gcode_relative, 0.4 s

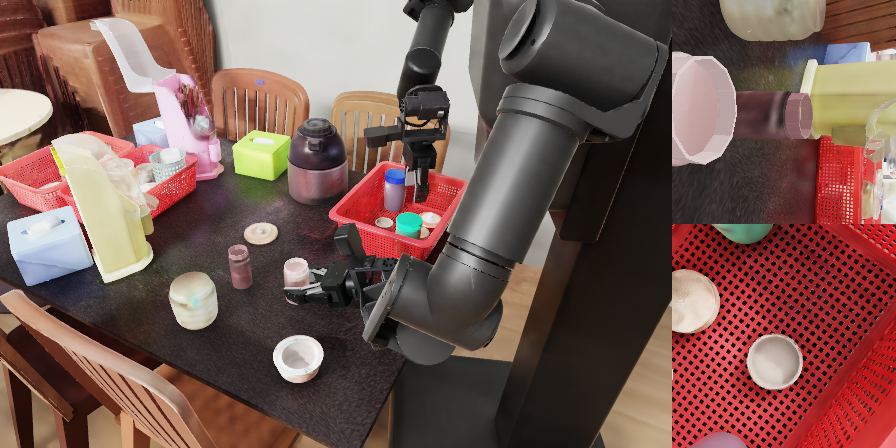R 121 -230 112, 0 0 -100, 28 -96 0, 71. L 352 46 38, 94 -19 -29, -20 -98 -1, 50. Camera 169 759 700, 12 -81 -57, -99 -14 0

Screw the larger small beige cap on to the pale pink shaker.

T1 G91 G1 X-11.1 Y20.6 Z-40.3 A0.0 B0.1 C3.1 S71.9
T2 G91 G1 X-14.2 Y-30.1 Z0.4 A0.0 B0.0 C-3.8 S37.6
